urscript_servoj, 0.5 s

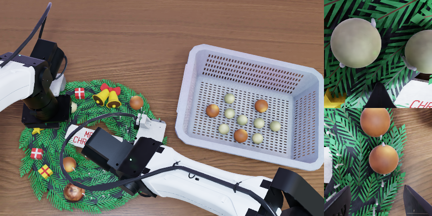R joints 55 91 52 -44 26 67, 217 -59 77, 42 -16 -89, -23 -97 6, 49. L joints -16 111 67 -48 6 -16, 311 150 29, -4 -11 -99, 3 -99 11, 0. Camera 4 -7 833, 40 -11 -91, -3 -99 11
servoj([0.9635, 1.5937, 0.9054, -0.7686, 0.4524, 1.1704]) # right
rq_move(124) # right
servoj([-0.2717, 1.9327, 1.1646, -0.8313, 0.1067, -0.2795]) # left
rq_move(255) # left

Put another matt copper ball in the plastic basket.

servoj([0.9640, 1.6104, 0.9068, -0.7810, 0.5173, 1.1820]) # right
rq_move(123) # right
servoj([-0.2689, 1.9510, 1.1313, -0.7821, 0.0980, -0.2757]) # left
